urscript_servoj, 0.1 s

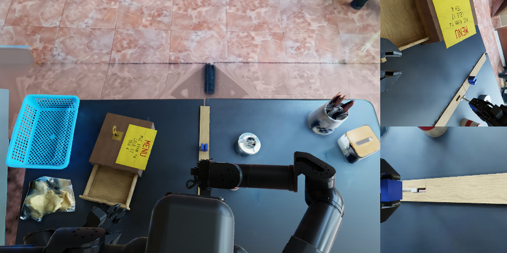R joints -63 -33 105 -112 51 1 71, 358 -44 91, 32 1 -95, -3 100 0, 26. L joints -25 102 -112 -135 35 -22 28, 174 259 140, 67 -42 -61, -56 -83 -4, 19. Camera 40 -1 1257, 40 2 -92, 8 -100 1
servoj([-1.1078, -0.5818, 1.8298, -1.9569, 0.8849, 0.0178, 1.2469]) # right
rq_move(193) # right
servoj([-0.4420, 1.7813, -1.9532, -2.3573, 0.6081, -0.3893, 0.4848]) # left
rq_move(208) # left

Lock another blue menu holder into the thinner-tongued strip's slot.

rq_move(255) # right
servoj([-0.5164, 1.8332, -2.0589, -2.3566, 0.6735, -0.4071, 0.4719]) # left
rq_move(206) # left
